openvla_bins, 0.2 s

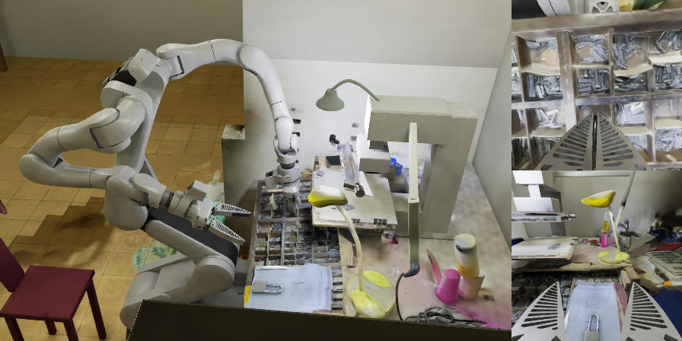R -36 177 1614, 93 36 11, -12 56 -82, 119. L 152 178 2105, 13 83 55, 15 -56 81, 3. Camera 1217, 0 -83 -56

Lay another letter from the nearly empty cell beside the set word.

128 128 128 128 128 128 252 128 128 128 128 128 128 0
